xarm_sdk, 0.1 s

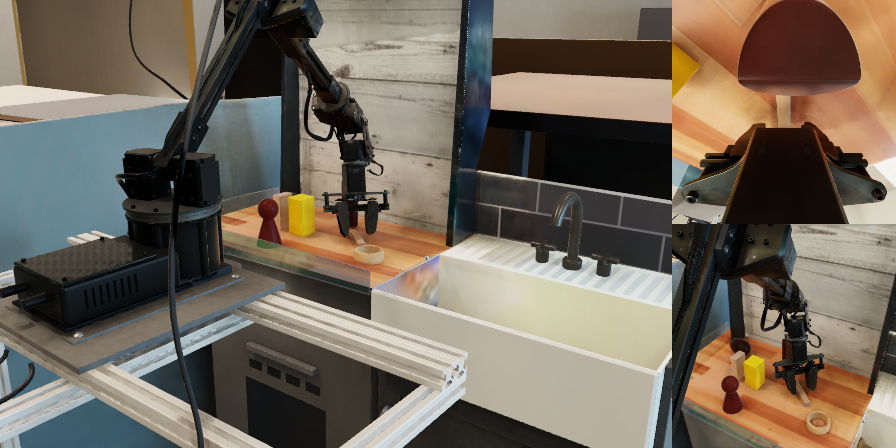R 366 58 21, -22 -24 -95, 77 -64 -1, 31. Camera -396 -559 329, 72 63 -29, 65 -76 0
arm.set_servo_cartesian([366.3, 58.4, 21.4, -179.4, 18.9, 50.2])
arm.set_gripper_position(468)

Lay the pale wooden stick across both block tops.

arm.set_servo_cartesian([363.0, 57.2, 17.1, -179.7, 20.2, 50.8])
arm.set_gripper_position(7)
